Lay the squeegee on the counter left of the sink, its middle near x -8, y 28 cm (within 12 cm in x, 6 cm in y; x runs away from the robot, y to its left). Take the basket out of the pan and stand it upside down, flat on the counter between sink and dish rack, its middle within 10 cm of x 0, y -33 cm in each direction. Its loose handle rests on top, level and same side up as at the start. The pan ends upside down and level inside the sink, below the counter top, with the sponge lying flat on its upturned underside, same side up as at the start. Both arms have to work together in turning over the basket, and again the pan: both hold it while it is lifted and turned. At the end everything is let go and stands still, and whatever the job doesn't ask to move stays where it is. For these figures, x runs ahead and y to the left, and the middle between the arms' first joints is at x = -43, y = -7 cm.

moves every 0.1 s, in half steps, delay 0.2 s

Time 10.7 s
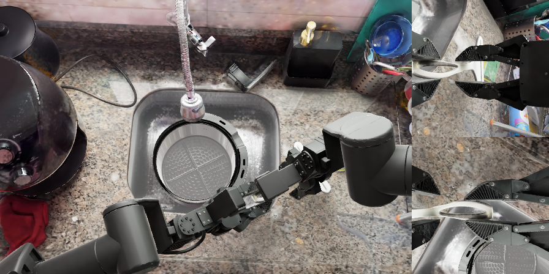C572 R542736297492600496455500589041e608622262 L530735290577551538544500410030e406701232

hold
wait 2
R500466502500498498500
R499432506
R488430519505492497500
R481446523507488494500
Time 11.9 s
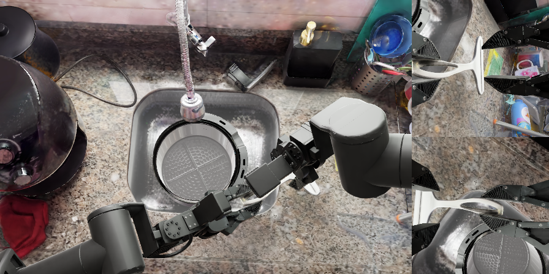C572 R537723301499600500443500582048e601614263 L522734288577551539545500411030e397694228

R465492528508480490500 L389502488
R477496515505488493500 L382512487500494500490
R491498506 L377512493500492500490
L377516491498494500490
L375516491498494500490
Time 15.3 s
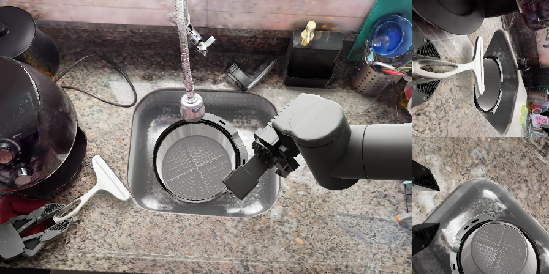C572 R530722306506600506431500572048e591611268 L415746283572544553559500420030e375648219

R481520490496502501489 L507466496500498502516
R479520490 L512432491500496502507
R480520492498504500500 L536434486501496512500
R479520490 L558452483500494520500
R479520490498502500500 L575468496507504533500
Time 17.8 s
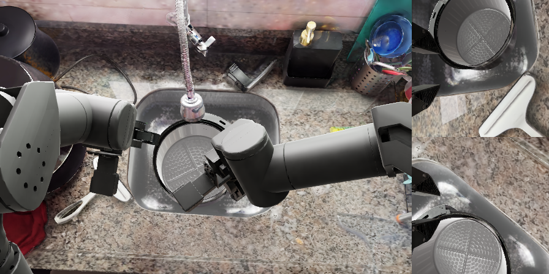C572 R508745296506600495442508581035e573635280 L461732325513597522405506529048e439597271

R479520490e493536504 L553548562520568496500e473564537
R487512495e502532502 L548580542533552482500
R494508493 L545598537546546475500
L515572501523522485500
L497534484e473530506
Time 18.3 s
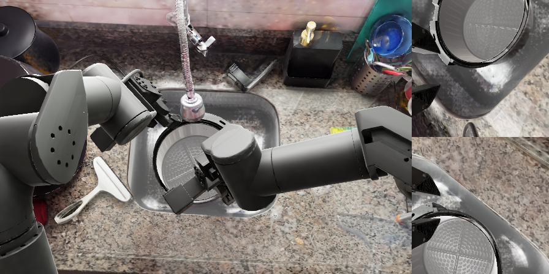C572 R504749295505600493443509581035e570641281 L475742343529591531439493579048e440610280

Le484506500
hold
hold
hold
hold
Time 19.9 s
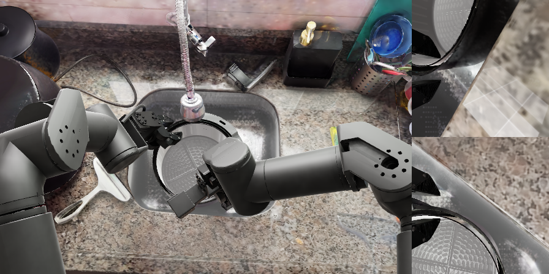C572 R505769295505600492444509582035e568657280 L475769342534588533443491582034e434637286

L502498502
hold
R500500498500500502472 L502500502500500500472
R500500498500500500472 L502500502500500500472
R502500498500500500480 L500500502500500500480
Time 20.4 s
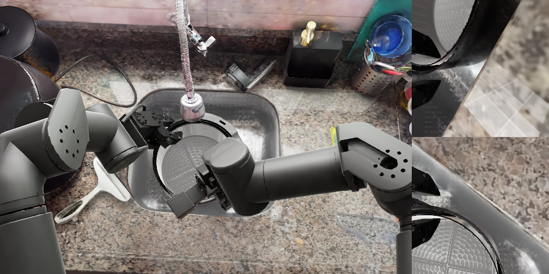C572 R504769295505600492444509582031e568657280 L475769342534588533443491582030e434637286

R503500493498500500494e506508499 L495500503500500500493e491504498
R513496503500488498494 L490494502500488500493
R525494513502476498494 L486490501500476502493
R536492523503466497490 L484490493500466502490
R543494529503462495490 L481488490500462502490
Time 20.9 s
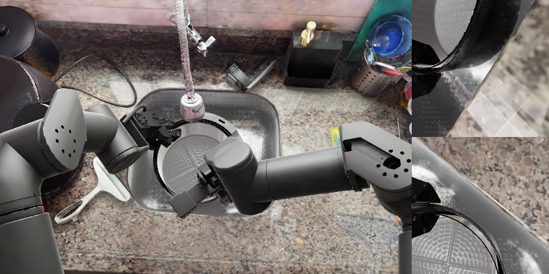C572 R506769296505600494439508579014e570657280 L475769341533588534439492579013e432637286

R548494539503456495490e530482497 L482490484500456502490
R551496546505452495490e532486497 L485490481498452502490
R550500548505452495490 L491492477498452502490
R547500553507452494490 L492492475498452502490
R542500552507456496490 L498494472498454500490
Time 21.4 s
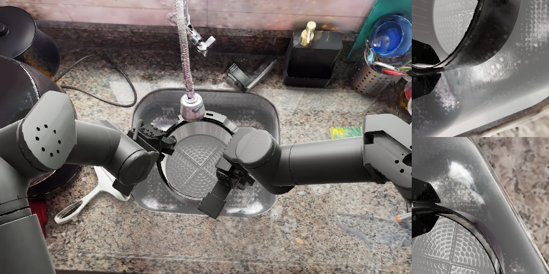C572 R516768306509600501412507546014e575651280 L470769334513590541412491547014e429635284

R538500551507458496490 L500496471498456500490
R531502546505462497490e506504499 L502500473498462500490
R528506541505466497490e504512499 L502504471498466500490
R515506521503484497490 L498504484500482500490
R510502508 L497502497
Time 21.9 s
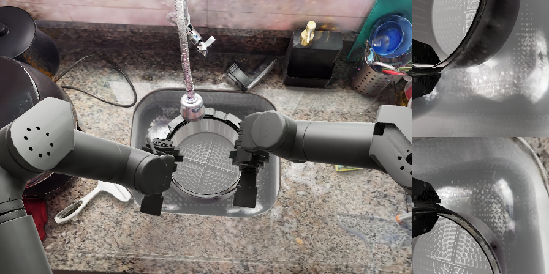C572 R523768318508599510401507510013e576648280 L470769326496591541401491511014e427638284

R507502503 L494500501
R507502503 L494500501
R507502503 L495500503
R507502503 L495500503
R507502503 L495500503
R505500503 L495500503
R517504502500500498514 L484502503498496502514
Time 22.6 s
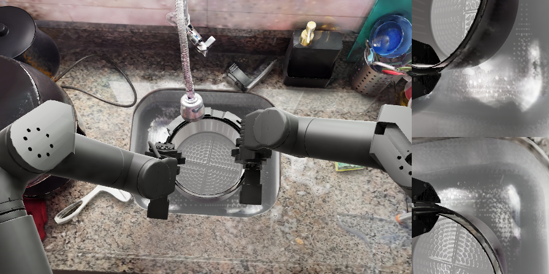C572 R524769318509599510401508509013e576649280 L470769325496591541401492510014e427639284

R527508502499500494508 L472504504499494504507
R525508503501502496506 L474504504501496504500
R519504504e510506498 L482504500
R519484502 L484484500
R517462502 L486462501
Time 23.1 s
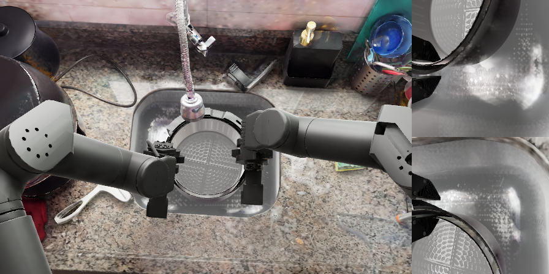C572 R525769318509599511401509508022e577648280 L469769326496591541401491509022e426638284

R514436507 L484436503
R516422507 L486422503
R517410502 L488410501
R518402498e540448485 L491402498e486418472
R521402485502506498500 L495402489502502502500e489416470
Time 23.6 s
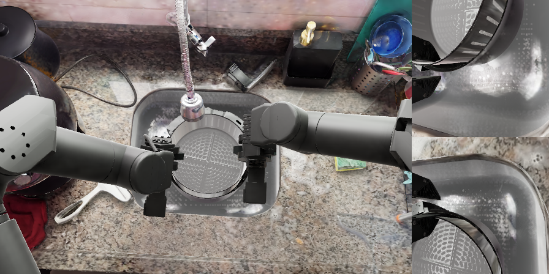C572 R525756317510599510401509509023e581641279 L469756324496591540401491509022e423629281

R522406469500508500500 L498406480503504503500
R527416449500510500500 L505418466501506504500
R533420437502512498500 L516422460501510504500
R550438431500514498500 L534438460500512502500
R560452431500516498500 L548450467501514504500
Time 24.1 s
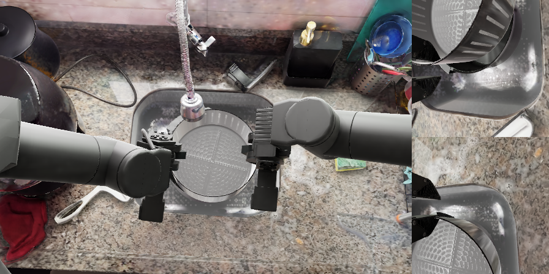C572 R529732306510599509402509515023e595628272 L474732317498591541402492515022e421611274

R579472433500520498500e577472440 L570470474501518504500e553470507
R593486432498522498500e581482431 L583484477501518504500e569478517
R600492433498522498500 L594490481500520502500
R602494434498522498500 L597494484500520502500
R600498433498522498500 L599496486500520502500
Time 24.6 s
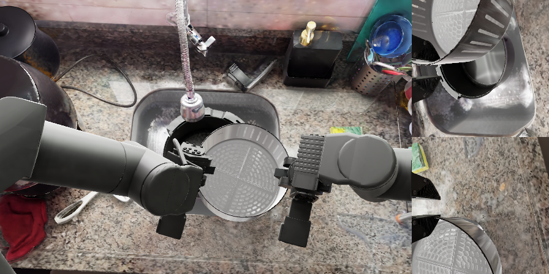C572 R545725292511599508405508529023e612623258 L492724310504591541405491529022e430605274

R600498433498524498500 L601498486501518504500
R595500432498524498500 L597498484501518504500
R590500435498522500500 L593498485503516503500e556534522
R583508440496516501500 L584506483503512503500e548546524
R576514444496514501500e526612361 L575516479500508502500
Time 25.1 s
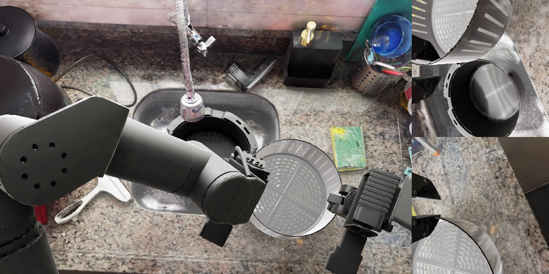C572 R569723277514599507411509546023e631632231 L520723304512591539412491546023e448607278

R564522455498510500500 L555524481
R551528464498506500500 L540528485
R533530480 L526532486500498502500e515558519
R518532490500504502500 L517534486500500500500e501566522
R509520496e496518480 L506524490
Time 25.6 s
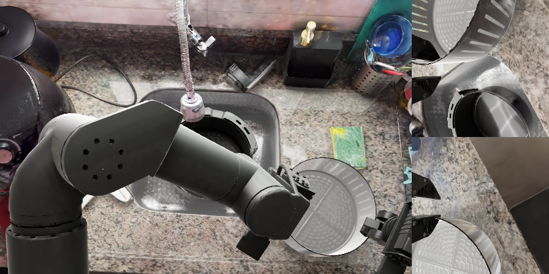C572 R584728266513599505415509551024e637653203 L537727297514591539415491552023e460616282

R503508497 L502508498
R503500503 L499498504
R503500503
R503500503
R503500503
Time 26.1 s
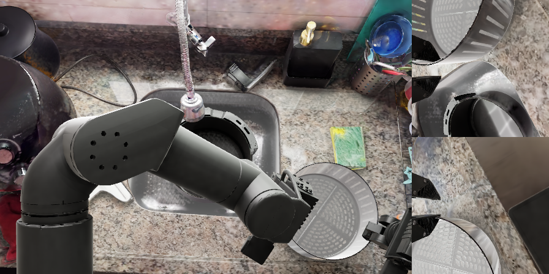C572 R585731265513599505415508552023e636655200 L539731296515591538415492552022e460623285

R503500503
R503500503
R497490507500500500538 L504492499
R494482510500500500538 L509484496
R491462514502500500529 L513464493e482510504
R493446514504500501511 L510448492e473510506
R499442533511496502500 L498452498493492489500
R505446548513494501500e503482512 L485458505492484483500
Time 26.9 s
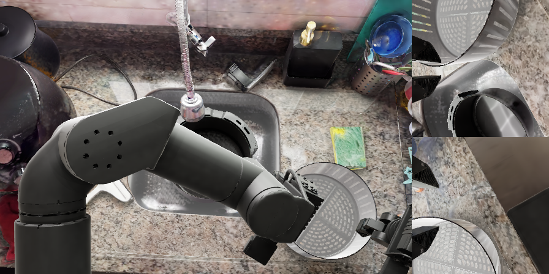C572 R585727265513599503415510552058e637654202 L539726296513591540415490551021e457624285

R513464577518488500500e504470526 L455486520487468470500
R516482601525482501500 L439508528483458461500e366550497
R518500617529478500500 L412538536475448454500e342572482
R514508628531474499500 L405552536472444447500
R501512625528468498500 L396558538468444450500
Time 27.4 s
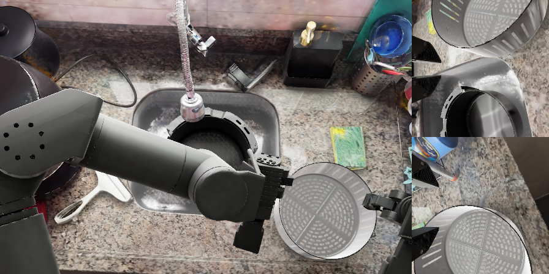C572 R587719282511597519410502543060e637648207 L529721303525590536405517526021e434630284

R491512625528466496500 L395558534466446450500
R473516619526460496500 L396558540466448456500
R462518615523454495500 L395562542465448463500e424530433
R444522605519448494500 L398562547467446473500e452518451
R429526596517444492500 L396564548470444484500
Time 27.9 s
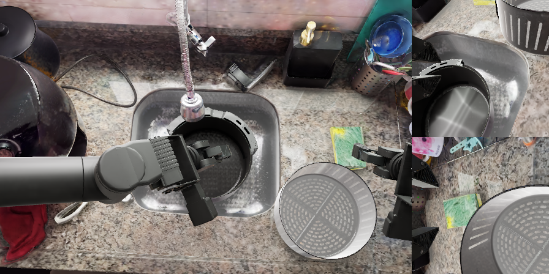C572 R584722314502588547401496511060e634635225 L504735314548583529422556470021e400647269

R414532581512438491500 L403560550476438493500
R405538568508434490500 L404558554480432502500
R394544550501428487500 L412550555486428511500
R391550537497426484500 L412546557491424516500
R394556513491424477500e387484601 L460522532496458509500e529506528
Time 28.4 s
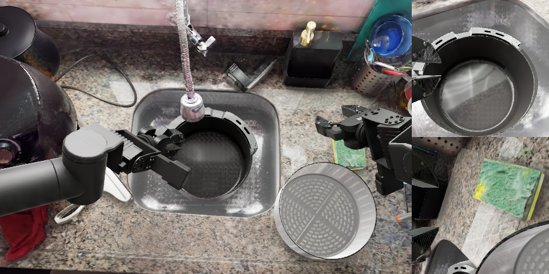C572 R564730335480583552410506457060e620627250 L476751328535587536460548422021e394652262

R399562498484422475500e373490594 L498504509498490500500e513494513
R414562480479424470500 L505494505
R427560469476428464500 L505496503
R435556457470430459500 L504498501
R442552453470432456500 L505498503
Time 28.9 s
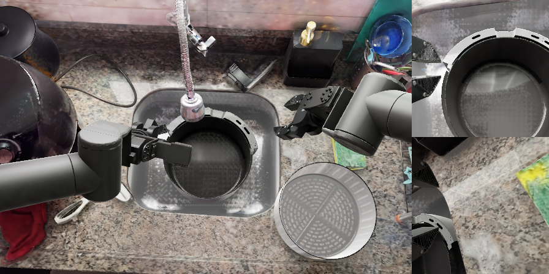C572 R541745336473594522461511409060e592625272 L467756333520590539479543412021e398654266

R465530473482462473500 L504498501
R484510491494490493500
R504500501
hold
hold
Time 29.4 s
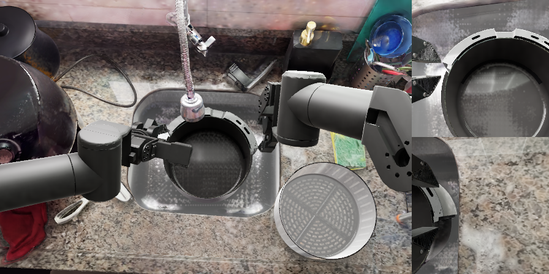C572 R532753329491600500497500400060e567629280 L468756333520589540479544412021e398654266

R496526499 L500526500502500500479
R492552500500498500500 L500554498502500500479
R493568495 L494572493498500502487
R493568495e503570505 L494572493
R495568497e509572502 L497568497
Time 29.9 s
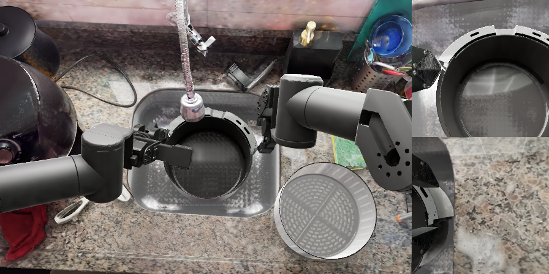C572 R531761329491600500498500400060e567636281 L468763333521589541479545413000e400657267

R488566490 L495570495
R484540491497500507500 L505544503
R476514495498498509500 L513518511498500498500e520502516
R469498501500498508500 L525500513499504494500e516494515
R467496501500498510500e520518498 L527496510501506494500
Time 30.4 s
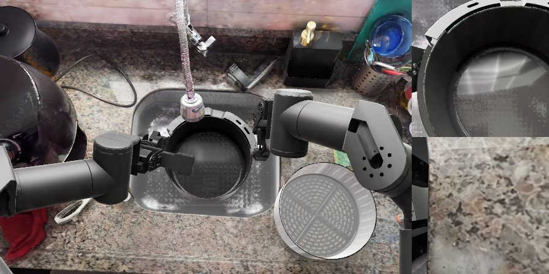C572 R530773329490599500498500400060e567647281 L469775334521589540479544413000e404663269

R464496496500498510500e522520497 L527498502499504494500
R457494489498500511500 L534496495499506494500
R459494489498496509500 L531494493499506494500
R461494490498496509500 L531494493499506494500
R461494490498496509500 L531494493501506494500
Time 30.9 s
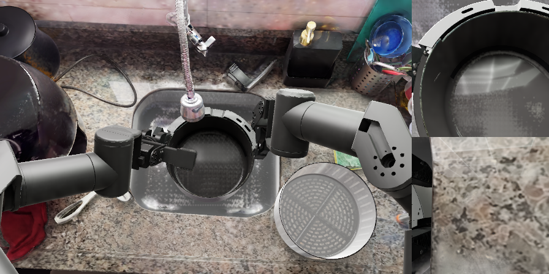C572 R529773330487599501498501400060e570650281 L471775336523589539479544413000e406663270

R461494490498496509500 L531494493501506496500
R461494490498496509500 L531494493501506496500
R460494488498496509500 L531494493499506496500
R460494488498496509500 L531494493499506496500
R460494488498496509500 L531494491499504496500
R459492489498496509470 L533494491501506494500
R457492489498494509470 L537492492501506494500
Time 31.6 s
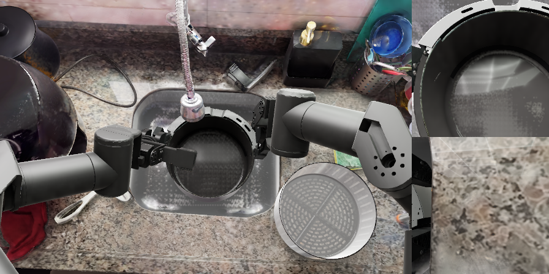C572 R529773330487599501498501400060e570650281 L471775336523589539479544413000e406663270

R450492487498494509475 L543492490500508492500
R444494480496494511487 L549490489500508492500
R442494478496494511490e503516497 L553490488500510490500
R437494477494492512490e505518497 L557488487500510490500
R435494476495494513490 L556488485500510490500
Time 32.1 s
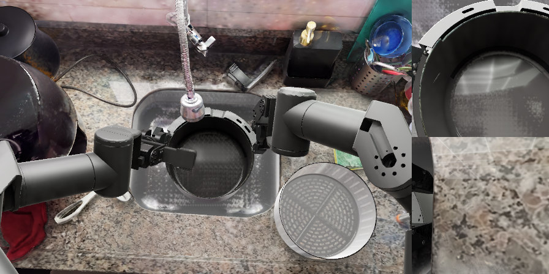C572 R529772332488599502498502400041e570650281 L471775336524589539479544413000e406663270

R437494475495494513490 L554488486500510492500
R437494475497494513490 L554488486500508492500
R437494475497494513490 L554488486498508492500
R437494475495492513490 L554488486498510490500
R437494475494492512490 L554488486500510490500
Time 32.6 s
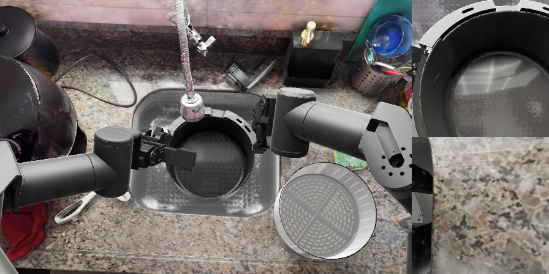C572 R529772332487599502498502400041e572652280 L471775336523589540479544413000e406663270

R437494477494492512490 L555488488500510490500
R437494475496492511490 L554488486500510492500
R437494475497492513490 L554488486500510492500
R435472476497492515490 L557466487499512488500
R434450478496492517490 L557442489500512484500
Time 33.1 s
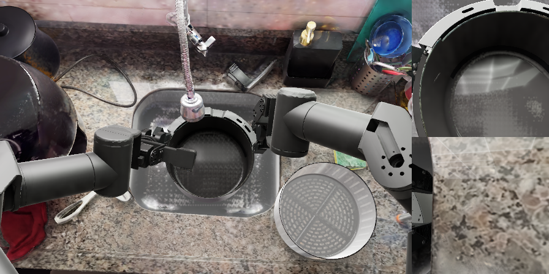C572 R529772332487599502497502400041e572652280 L471775336524589539479544413000e405662270

R434422482497492521490 L556414494502514481500
R435406486499494525490 L556398494503516479500
R439394483500494529490 L552384493503516479500
R438386481499492531490 L547378490502514483500
R441380483501492533490 L543372490502512489500e476438485
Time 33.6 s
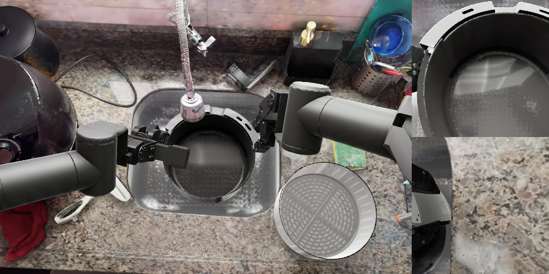C572 R528761329480598501498500400040e580644279 L470764333530588536479543412000e399656266

R442376480502494534490 L539372489501510494500e481434488
R441382472496494536490 L531382483501510494500
R441388466492494537490 L527392473501510494500
R442408452485494534490 L524410460500512492500
R446422442480494531490 L522418450501514487500
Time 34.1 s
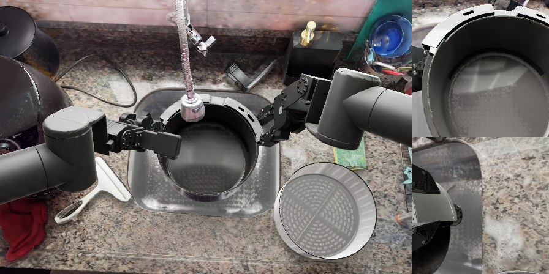C572 R527738326461592500496498400040e595633273 L469740331533588533479541411000e391644259

R447442448481494525490e510486492 L523440456503512487500
R450456460486494520490e500488498 L525460466503510487500
R455464463487494517490 L527470465502512489500
R455466463487494517490 L527470463502512489500
R457466463487494517490 L527470463502512489500
